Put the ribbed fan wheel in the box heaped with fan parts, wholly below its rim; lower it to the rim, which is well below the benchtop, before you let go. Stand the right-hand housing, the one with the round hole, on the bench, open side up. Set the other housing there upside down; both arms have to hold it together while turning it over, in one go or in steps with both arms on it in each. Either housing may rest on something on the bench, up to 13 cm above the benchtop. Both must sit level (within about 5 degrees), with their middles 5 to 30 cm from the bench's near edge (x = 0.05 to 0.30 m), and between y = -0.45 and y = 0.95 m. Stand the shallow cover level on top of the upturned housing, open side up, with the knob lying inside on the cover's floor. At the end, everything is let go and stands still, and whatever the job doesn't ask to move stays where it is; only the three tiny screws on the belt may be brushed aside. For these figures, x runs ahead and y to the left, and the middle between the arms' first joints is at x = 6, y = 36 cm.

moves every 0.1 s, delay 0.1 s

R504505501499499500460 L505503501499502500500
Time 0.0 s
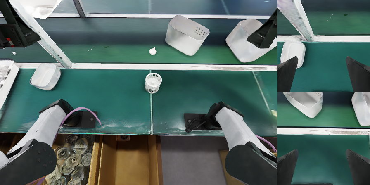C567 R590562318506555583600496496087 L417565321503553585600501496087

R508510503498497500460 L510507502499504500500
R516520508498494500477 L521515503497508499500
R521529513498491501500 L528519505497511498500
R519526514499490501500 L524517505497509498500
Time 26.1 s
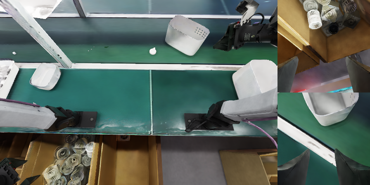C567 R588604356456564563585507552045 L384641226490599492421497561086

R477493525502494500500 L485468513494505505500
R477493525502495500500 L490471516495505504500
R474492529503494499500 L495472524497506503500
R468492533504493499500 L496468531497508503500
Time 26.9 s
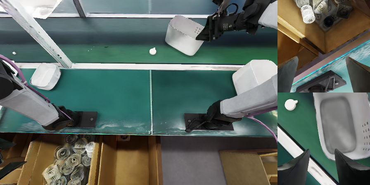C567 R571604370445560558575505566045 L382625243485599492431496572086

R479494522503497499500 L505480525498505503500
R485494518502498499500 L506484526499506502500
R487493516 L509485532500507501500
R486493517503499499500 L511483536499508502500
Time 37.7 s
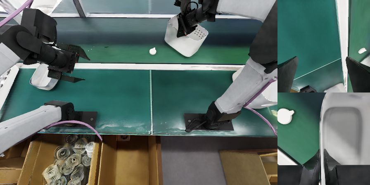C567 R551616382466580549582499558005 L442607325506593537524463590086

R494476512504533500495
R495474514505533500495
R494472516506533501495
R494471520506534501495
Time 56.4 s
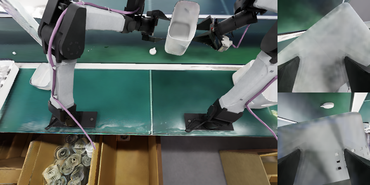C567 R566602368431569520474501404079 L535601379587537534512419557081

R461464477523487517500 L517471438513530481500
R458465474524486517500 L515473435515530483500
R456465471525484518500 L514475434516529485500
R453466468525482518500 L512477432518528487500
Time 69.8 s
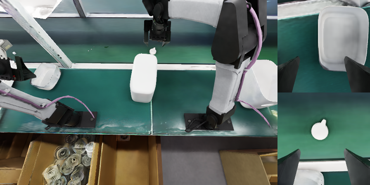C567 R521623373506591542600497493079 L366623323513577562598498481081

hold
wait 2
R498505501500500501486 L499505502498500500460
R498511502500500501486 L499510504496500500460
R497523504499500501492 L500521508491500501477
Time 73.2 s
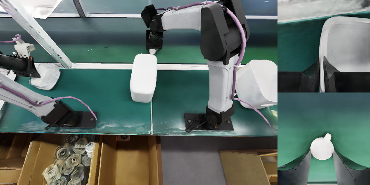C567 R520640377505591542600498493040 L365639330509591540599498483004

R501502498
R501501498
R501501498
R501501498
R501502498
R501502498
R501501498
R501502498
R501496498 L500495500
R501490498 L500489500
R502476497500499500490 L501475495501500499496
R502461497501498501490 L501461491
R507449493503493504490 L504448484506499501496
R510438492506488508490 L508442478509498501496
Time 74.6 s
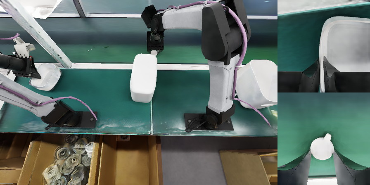C567 R522638372506593536600495496040 L370632325513592537598492484004

R515439488508485509490 L516451477509498500496
R515449485507483509490 L523462482509499499496
R515462481506482508490 L531472483508500497496
R509472485504485506490 L526484485505500496496
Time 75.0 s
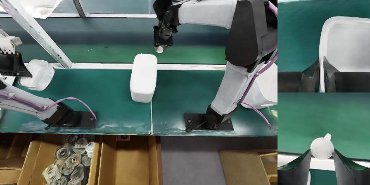C567 R530626366495592540600502508040 L377618318512589543599493486004

R508472484505485506490 L528486490505500496496
R509470482507484507490 L534487491504500495496
R513467478507483508490 L543485490504499495496
R509467486507486507490 L534487495504499496496
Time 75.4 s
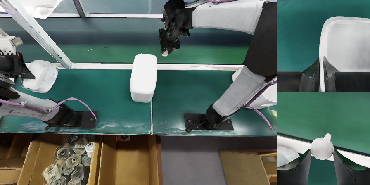C567 R537622358484591538597507523040 L387613314514588546599491486004

R506468484508485507490 L536489497502499495496
R506470478508483506490 L541493498501499494496
R508468472508482506490 L548492496500499493496
R504468481508485506490 L537493496500498494496
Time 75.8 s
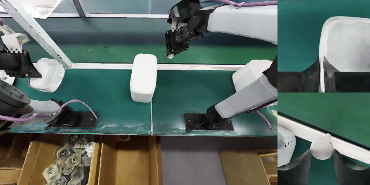C567 R541618351476589538593510535040 L398610314517587547598489484004

R502468477508485505490 L536494496499497494496
R502470471508485504490 L540496496497497494496
R503467464509484503490 L546496494496498494496
R501469476509487503490 L533497493497496495496
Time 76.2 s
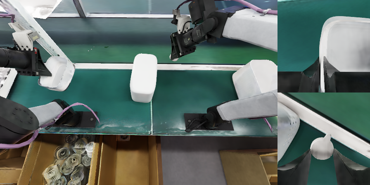C567 R544612341468587538587511547040 L411608315521586546597486481004

R498470476510488502490 L531498493496495495496
R498471470509488501490 L533498493494495496496
R498468463510488500490 L538497493494496496496
R494471474510490501490 L527498492494494497496
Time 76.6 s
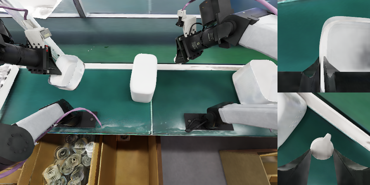C567 R545606332464584540582508557040 L422606315525586544596483479004

R495474476509491500490 L527496493494493497496
R498478474508493498490 L531494495494494498496
R499478475508494498490 L531492497495494498496
R500480484508496499490 L531487501496492499496
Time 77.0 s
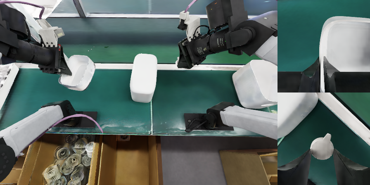C567 R544600323460582542577504564040 L434605313528588538595479479004

R501485491506498499490 L532482506498492500496
R501488494505499498490 L531480508499492500496
R501489495505499499490 L530482510499490501496
R501489497505499500490 L532482512499490502496
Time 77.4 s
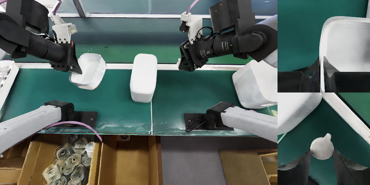C567 R544599321461581543575502566040 L446601313528590535595479479004

R501490498504500500490 L535481514500490502496
R501491498503499500490 L523485513502491502496
R500491498503499500490 L523487512502491503496
R500491498503499500490 L528486513504492503496
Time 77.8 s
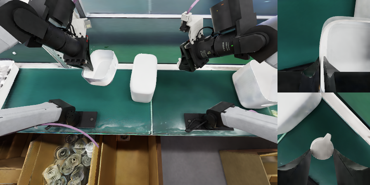C567 R544598321461581543575501566040 L459598316524592532597481482004

R500491500504500500490 L536485515504493503496
R500492500503500500490 L526488513503493503496
R500494501 L527490514504493503496
R499495502 L531491513505494504496
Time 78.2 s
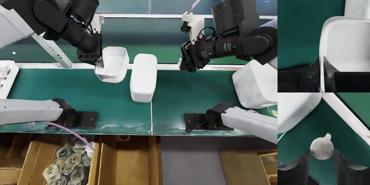C567 R545597320461581545575500566040 L469596318521592533597484484004

R498494502 L537493512505495505496
R498495502 L528494512505494504496
R499497501 L527497512505494505496
L530499511506495506496
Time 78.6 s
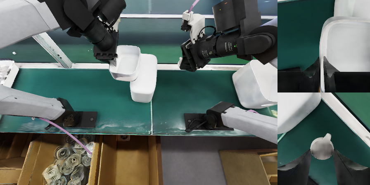C567 R544596320461580546575499566040 L481597320516593534598489484004

L534501510506496507496
L522501509505496505496
L517503509506495504496
L514504509506496503496
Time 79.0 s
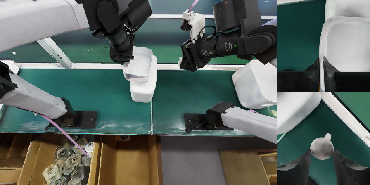C567 R544596321461580546575499566040 L491600320510593536599495484004

L516506509506497503496
L513505510505497502496
L508504510505497501496
L505503510505498500496
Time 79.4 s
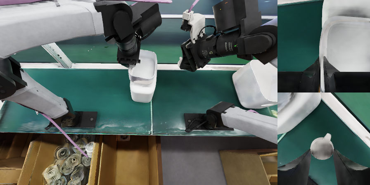C567 R544596321461580546575499566040 L495604320507592537599499485004

L502503509505498500496
L499507506503498502496
L496510504502498503496
L495512504502499503496
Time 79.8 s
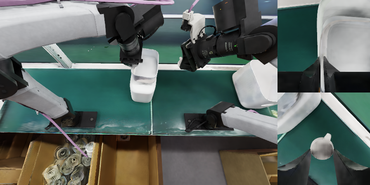C567 R544596321461580546575499566040 L497605321509591540599496486004

L495513504502499503496
L494510504501499504496
L494506504502499504496
L495504504502499503496
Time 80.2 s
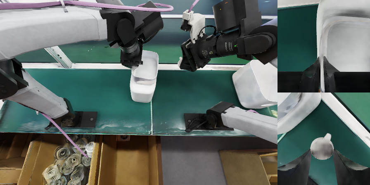C567 R544596321461580546575499566040 L497607321509591540599497486004

L495504504502499503496
L495504504502499503496
L495504504502499503496
L496503503
L497502502
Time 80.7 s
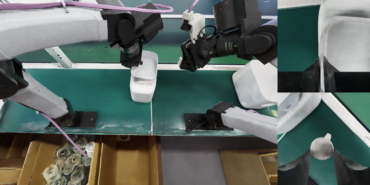C567 R544596321461580546575499566040 L496608322507591541599499486004

L498501502
hold
hold
hold
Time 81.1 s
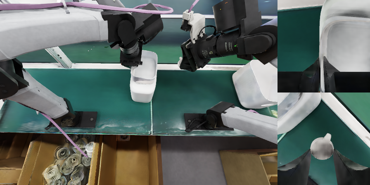C567 R544596321461580546575499566040 L496608322507591542599499486004

L499501500499500501532
L499501500499500500532
L500501500499500500523
hold
hold
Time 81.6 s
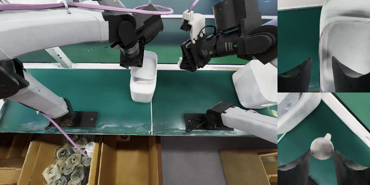C567 R544596321461580546575499566040 L496608322506591541599500486035

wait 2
L501498499
L501496499501501500500
L501486499504501499500
L501476501508500499500
L500461503513500498500
L501446506518500495500
L500447507517499494500
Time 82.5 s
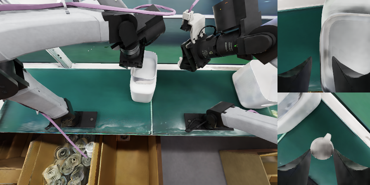C567 R544596321461580546575499566040 L495604321504588546599504484035

R498499500 L487450510515500493500
R497499500500499500490 L475457512513501494500
R497499500 L477467509510501496500
R490496500499497500490 L469480510507502498500
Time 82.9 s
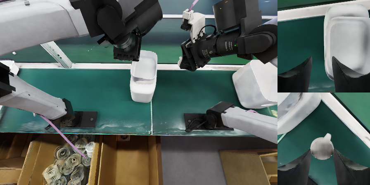C567 R544596321461580546575499566040 L491591323511581557598499483035

R483493501499495500490 L462493511504504500500
R478491501498494499490 L454496511502505500500
R485495499498496499490 L469493506502506499500
R480492500499495500490 L471494503502507498500
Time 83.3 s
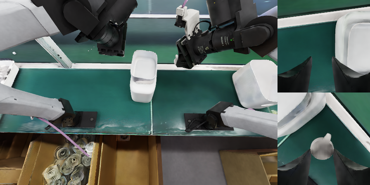C567 R539593322458581542571499571040 L479590327511580559598499482035

R472489500499494500490 L468498503502507498500
R464486501499492500490 L458499504502507498500
R473491499499494500490 L470496502503507498500
R472493499500494500490 L471497501504508498500
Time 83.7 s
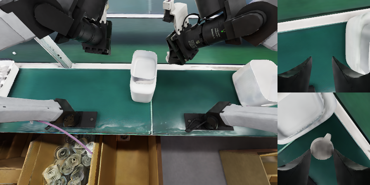C567 R528589322455581538564500577040 L466591329515578560598498478035

R466493499500492501490 L468501501505508499500
R460493499500491501490 L461502501505507499500
R470495499500493501490 L473499499505508499500
R473498499501494501490 L481499498504508500500
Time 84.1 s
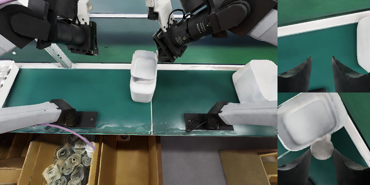C567 R519587322452581533557500582040 L455592329516575564597498477035

R474499500501495502490 L486500498504507500500
R474502500501495501490 L486501498504506499500
R479503499501496501490 L489499498504505499500
R482502499501497501490 L491498499504504499500
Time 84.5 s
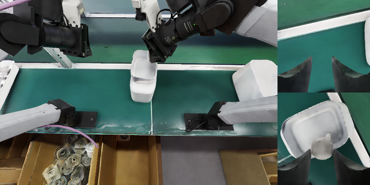C567 R511588322450581531552499586040 L449593329518574565596500473035

R485500500501497501490 L494498499504504499500
R486501500 L496498499503503499500
R487502500 L497498499503503499500
R487503500500498501490 L498498500503502498500
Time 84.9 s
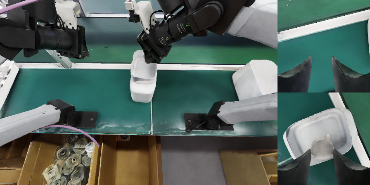C567 R508588321449580530550499587040 L448593329519573565596501471035

R488503500 L497498500502502498500
R489503500500498501490 L498497499502501498500
R492501499 L500497499
R493500499 L500497499
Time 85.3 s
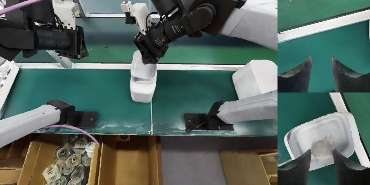C567 R506589322449581529549499587040 L447594329519573566596501471035

R494500499 L500497499
R494500499 L501497499
R495500499 L501497500
R495500499
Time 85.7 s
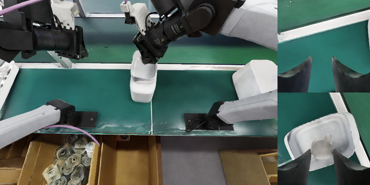C567 R506589322448580529549499587040 L447593329521572567596500471035

R496501499
R498501500
hold
hold
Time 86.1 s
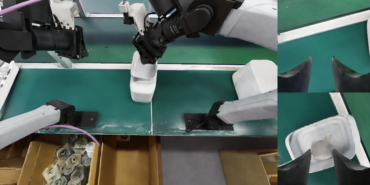C567 R505589322448580529548499588040 L447593329521571567595500470035

hold
R499506501499501498490
R498511502498501496490
R497522502496502493490
R498527502496502491490
R499525502496502492490
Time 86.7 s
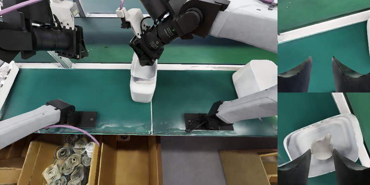C567 R503595322453584526548500587040 L447593329521571567595500470035

R501521501497501493490
R502517500498501494490
R502516499498501495490
R503515499498501495490
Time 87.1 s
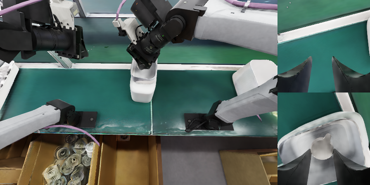C567 R503601323458588524549499587040 L447593329521571567595500470035

R503514499498501496490
R504513499498501496490
R504513498498500496490
R504515498498500496490
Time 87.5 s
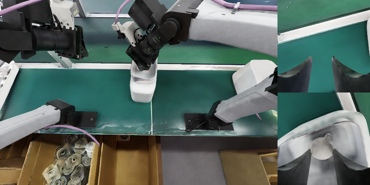C567 R503603323461589523549499587040 L447593329521571567595500470035

R504515498498500496490
R505513497498500496490
R505511496498500496490
R505510496499500497490
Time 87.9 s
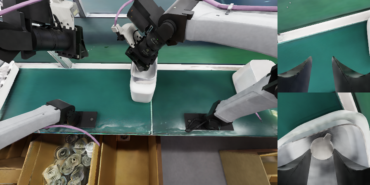C567 R502605323462589523549499587040 L447593329521571567595500470035

R505509497499500497490
R506509497499500497490
R506509497498500497490
R506508497498500497490
R504506497
R504504498
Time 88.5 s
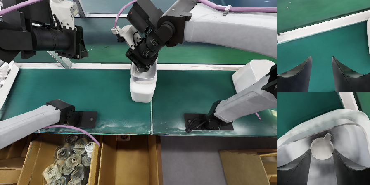C567 R503606323463590522549499587040 L447593329521571567595500470035

R503503499
R502501499
hold
hold
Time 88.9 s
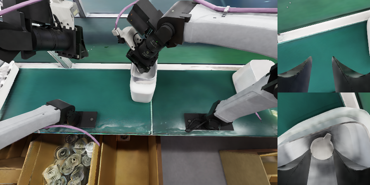C567 R503607322464591522549499587040 L447593329521571567595500470035

hold
hold
R500500500500500500514
R500500500500500500514
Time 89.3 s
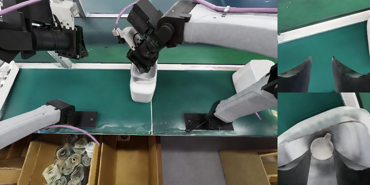C567 R503607322464591522549499587042 L447593329521571567595500470035

R500500500500500500510
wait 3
R500498500501500501500
R500495500
R499484501503500505500
R498471501505500508500
R499453501507500513500
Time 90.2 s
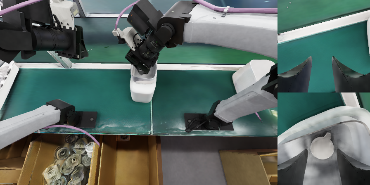C567 R504606322464591522549499587052 L447593329521571567595500470035

R499437501509500517500
R504430497510500519500
R509429493510500520500
R519439487509500518500
